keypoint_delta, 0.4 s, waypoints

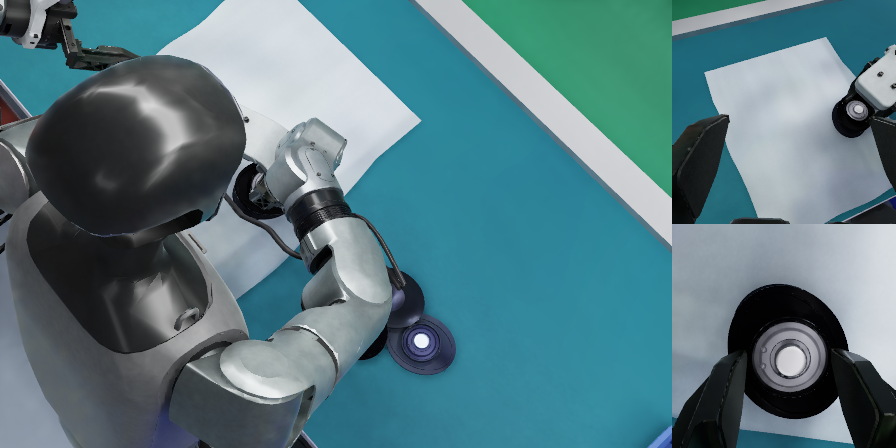R -75 1189 500, -32 93 19, 54 1 84, 44. L -220 992 593, 78 58 22, 31 -5 -95, 82. Camera 1230, 0 94 35, 100 0 0

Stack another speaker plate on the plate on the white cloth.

R494502502510502514492500489 L500500500
